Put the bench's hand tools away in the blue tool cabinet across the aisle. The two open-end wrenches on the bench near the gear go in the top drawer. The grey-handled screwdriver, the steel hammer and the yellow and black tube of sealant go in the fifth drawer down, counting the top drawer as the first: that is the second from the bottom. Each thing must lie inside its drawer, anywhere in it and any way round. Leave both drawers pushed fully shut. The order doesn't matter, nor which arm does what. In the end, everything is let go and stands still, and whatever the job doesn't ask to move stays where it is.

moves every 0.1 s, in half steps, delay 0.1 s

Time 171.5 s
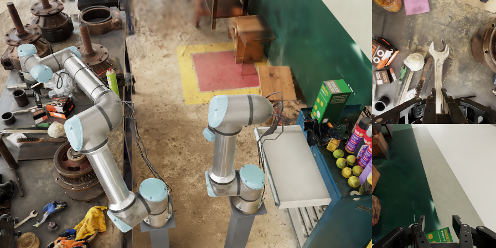C547 R587810582572489568511404473056 L322791548488599493538499407013

R456332498531496512500
R454318498533496512500
R464356497525496509500
R462352497525498509500
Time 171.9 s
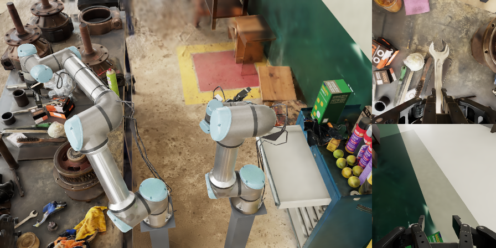C547 R582790582572484567516409462056 L322791548488599493538499407013

R462348497527498511500
R458332499529498512500
R454318498532496514500
R464356497525498511500
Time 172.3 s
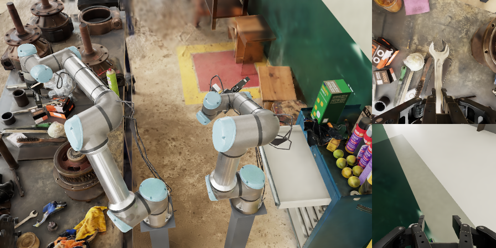C547 R577772582572480566520414452056 L322791548488599493538499407013

R462352497527496511500
R462348497527498511500
R458332499531496512500
R454318498533496512500
